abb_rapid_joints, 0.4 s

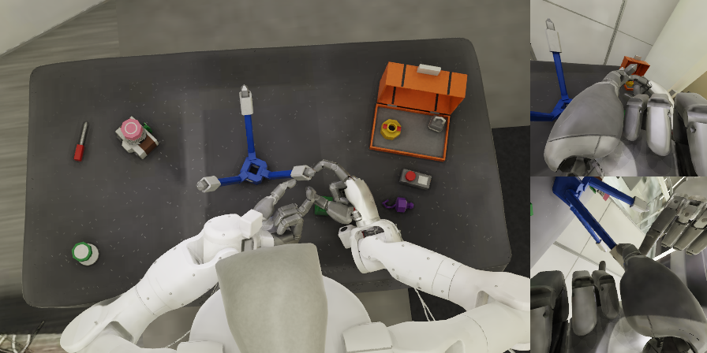R joints 32 -62 14 109 -53 -54 22, 404 -116 143, 45 88 -14, -89 46 -2, 37, tips -50 -75 197, -47 -119 196, -23 -77 97, -4 -81 91, 15 -88 82. L joints 27 -34 36 118 78 -34 5, 376 -82 199, 76 -62 21, -48 -75 -46, 32, tips -45 77 197, -43 117 197, -21 75 100, -1 76 94, 18 83 84. Camera 75 26 1538, 24 -2 -97, -10 -100 0
T_ROB_R: MoveAbsJ [31.5,-62.1,13.7,109.1,-53.1,-54.2,22.3], vmax, fine, tool0;
T_ROB_R: g_MoveTo 37.2;
T_ROB_R: Set_thumb [-49.7,-74.7,196.8];
T_ROB_R: Set_index [-46.6,-118.7,196.0];
T_ROB_R: Set_middle [-23.1,-77.5,96.9];
T_ROB_R: Set_ring [-3.6,-80.6,90.8];
T_ROB_R: Set_little [15.4,-87.6,81.9];
T_ROB_L: MoveAbsJ [26.5,-34.1,35.7,117.5,77.7,-34.0,5.4], vmax, fine, tool0;
T_ROB_L: g_MoveTo 31.7;
T_ROB_L: Set_thumb [-45.1,77.1,197.5];
T_ROB_L: Set_index [-43.0,117.3,196.8];
T_ROB_L: Set_middle [-20.5,75.3,100.5];
T_ROB_L: Set_ring [-1.0,76.0,94.3];
T_ROB_L: Set_little [18.2,82.8,84.4];

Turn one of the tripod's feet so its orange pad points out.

T_ROB_R: MoveAbsJ [28.0,-59.7,17.7,108.4,-54.7,-54.1,22.2], vmax, fine, tool0;
T_ROB_R: g_MoveTo 36.7;
T_ROB_L: g_MoveTo 34.2;
T_ROB_L: Set_thumb [-45.0,77.3,197.4];
T_ROB_L: Set_index [-42.9,116.9,196.7];
